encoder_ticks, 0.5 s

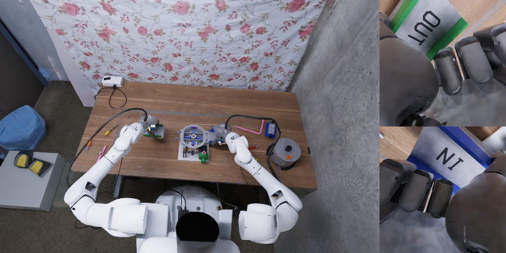R joints -39 -49 -36 -123 -46 -26 47, 533 -120 93, -1 1 -100, -100 1 1, 77, tips -70 -121 229, -69 -217 230, -21 -142 134, -1 -145 130, 17 -145 120. L joints 44 60 23 -116 40 10 -38, 544 248 112, -1 21 -98, 100 -3 -1, 78, tips -88 124 216, -90 221 214, -35 150 115, -15 151 116, 7 157 113. Camera -93 26 1264, 51 0 -86, 5 -100 2
1602,1491,1639,649,1530,1757,2581,77,-70,-121,229,-69,-217,230,-21,-142,134,-1,-145,130,17,-145,120,2548,2731,2315,723,2499,2164,1612,78,-88,124,216,-90,221,214,-35,150,115,-15,151,116,7,157,113

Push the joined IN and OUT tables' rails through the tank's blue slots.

1606,1499,1632,650,1520,1752,2588,35,-70,-121,229,-69,-217,230,-21,-142,134,-1,-145,130,17,-145,120,2540,2683,2366,691,2562,2220,1588,35,-88,124,216,-89,221,214,-35,150,115,-15,151,116,7,157,113
